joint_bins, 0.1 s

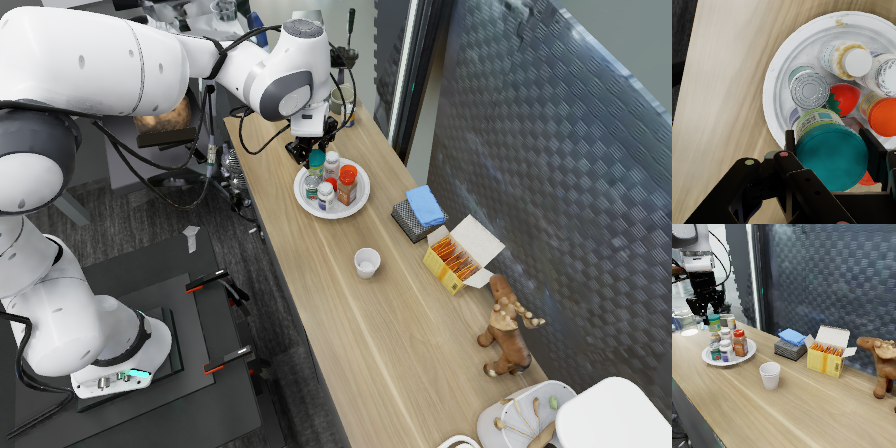R joints 16 7 7 -118 -1 127 92, 531 228 171, 1 4 -100, 94 35 2, 51. Camera 355 -364 873, 19 48 -85, 93 -37 0

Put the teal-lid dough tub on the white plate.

129 131 128 128 128 131 130 31
